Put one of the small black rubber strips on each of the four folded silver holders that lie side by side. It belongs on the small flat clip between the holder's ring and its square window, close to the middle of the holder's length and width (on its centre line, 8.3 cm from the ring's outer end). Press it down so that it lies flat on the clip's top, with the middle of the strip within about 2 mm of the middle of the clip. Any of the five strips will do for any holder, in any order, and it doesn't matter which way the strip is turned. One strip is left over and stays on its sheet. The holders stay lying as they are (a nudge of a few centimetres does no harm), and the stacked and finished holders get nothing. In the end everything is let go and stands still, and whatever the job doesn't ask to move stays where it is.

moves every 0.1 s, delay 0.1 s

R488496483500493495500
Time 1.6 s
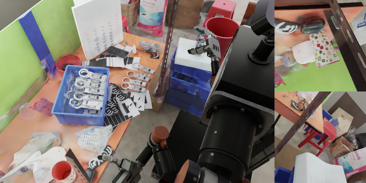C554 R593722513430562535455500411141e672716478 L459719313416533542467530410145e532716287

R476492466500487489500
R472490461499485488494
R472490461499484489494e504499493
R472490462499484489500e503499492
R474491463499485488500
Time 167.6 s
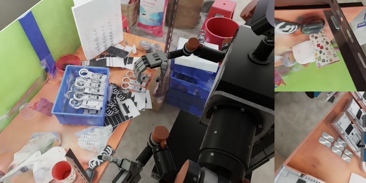C554 R523749467497599488596500474087e642720484 L459719313416533542467530410145e532716287

R502500501
R502500501
R502500500
R502501500
hold
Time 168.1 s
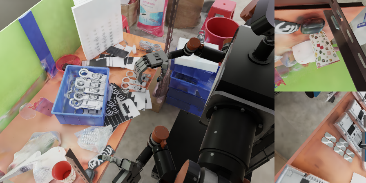C554 R524749468497599488597500474087e643720484 L459719313416533542467530410145e532716287

hold
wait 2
R500497500
R500495500
R498495502498500499500
R497495503497500499500
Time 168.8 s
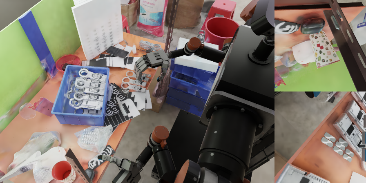C554 R524748468497599486596499474088e642720484 L459719313416533542467530410145e532716287

R497497503498500499500
R498499502498500499500
R498499501
R498501501
R499502500
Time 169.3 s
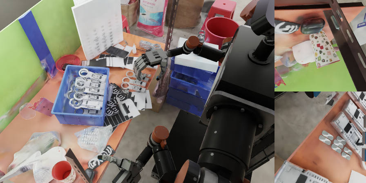C554 R523748469498599484596497474088e641719485 L459719313416533542467530410145e532716287

R500502500
hold
R500501500
R500502499
R500502499
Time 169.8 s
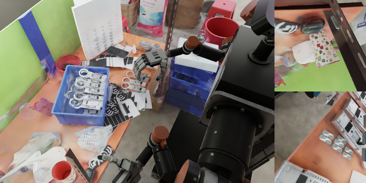C554 R523748469498599484596497474088e641719485 L459719313416533542467530410145e532716287

R500502500
hold
hold
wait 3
R500502500
R500503500
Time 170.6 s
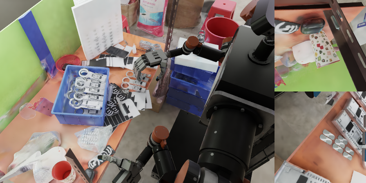C554 R523749469498599484596498474088e641719485 L459719313416533542467530410145e532716287

hold
hold
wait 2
R501498500
R501494500
R500490497
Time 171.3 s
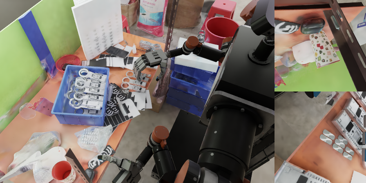C554 R523748469499599484596497474088e641719485 L459719313416533542467530410145e532716287

R500488494
R501489493
R501492491
R501493489500499500500
R502492488
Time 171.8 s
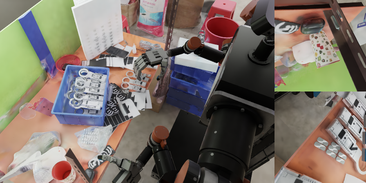C554 R524743465499599484597497474088e641720482 L459719313416533542467530410145e532716287

R502492488501499501500
R501495490
R501497489
R502498487500499500500
R502499486
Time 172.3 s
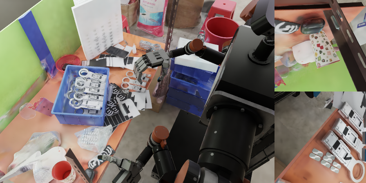C554 R524740459498599485597498476088e641720477 L459719313416533542467530410145e532716287

R502499486501498500500e498500484
R502499485e498499484
R501498487
R501499488
R502500487501499500500
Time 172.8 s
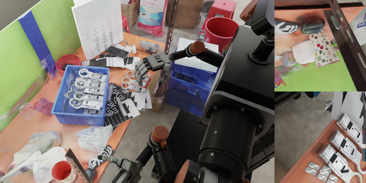C554 R525740452498599486597498477088e641720471 L459719313416533542467530410145e532716287

R502500486
R502500485500499500500
R502500485500498500500
R502500486
R501500488
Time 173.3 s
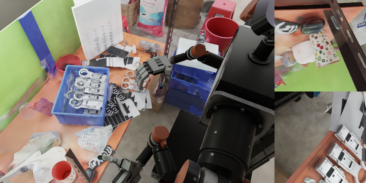C554 R526740444499599487598498480088e642720467 L459719313416533542467530410145e532716287

R501500488501499500500
R502500486
R502500485501499501500
R502500486
R502500486500499500500
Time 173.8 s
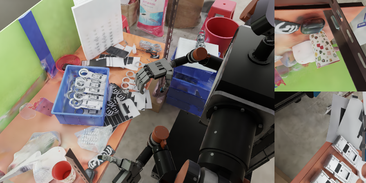C554 R527740437498599488598499481088e642719463 L459719313416533542467530410145e532716287

R502500485
R502500486501499500500
R502501486e501500499
R501501486501498500500e501501500
R502502486
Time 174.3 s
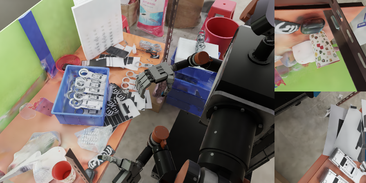C554 R528741430499599490599499483088e643719459 L459719313416533542467530410145e532716287

R502501486
R502501486500499500500
R502501485
R501500488501499501500
R501502488e501501503
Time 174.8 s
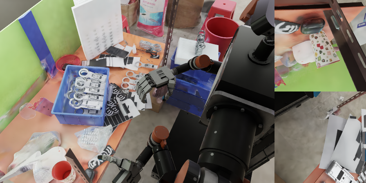C554 R529741423498600491599500485088e644718456 L459719313416533542467530410145e532716287

R502504487500499500500e501502504
R502505487
R501504488501499500500
R502504488
R502504489500499500500
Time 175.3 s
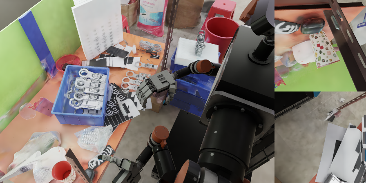C554 R530743416498600492599501486088e644719455 L459719313416533542467530410145e532716287

R501503491e499501503
R501503493
R501504493501499501500
R501504493
R500503494
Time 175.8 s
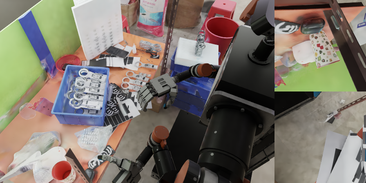C554 R530745412498600492599501487088e645719455 L459719313416533542467530410145e532716287

R500503495501499500500
R501503495
R501502495
R501502496
R500502496e499502506
